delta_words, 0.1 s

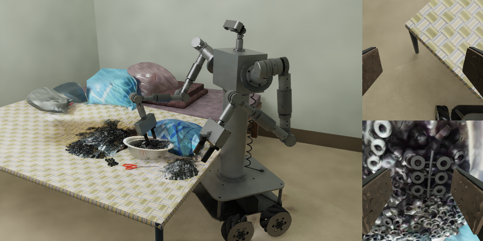R -197 842 1937, 25 96 11, 58 -23 78, 56. L 86 632 1282, -53 82 -19, -35 -1 93, 78. Camera 902, 0 34 94, 100 0 0

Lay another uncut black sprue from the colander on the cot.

R right 7 down 5 away 8 tipaway 2 cw 4 tipright 1 close 1 L right 0 tipaway 0
